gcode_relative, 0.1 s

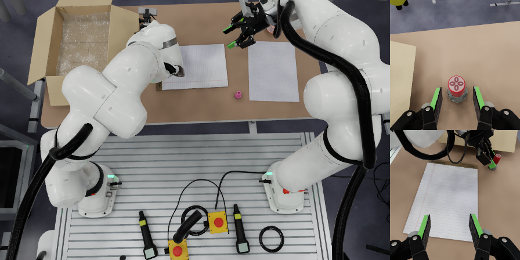R 505 -158 158, -14 79 -59, 98 18 0, 61. L 632 152 36, 74 -5 -68, -6 -100 0, 50. Camera -163 -23 1069, 31 0 -95, -1 -100 0

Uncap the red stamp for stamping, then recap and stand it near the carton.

T1 G91 G1 X0.0 Y0.0 Z0.0 A0.0 B0.0 C0.0 S60.5
T2 G91 G1 X-6.8 Y0.5 Z12.5 A0.0 B0.0 C0.0 S49.7
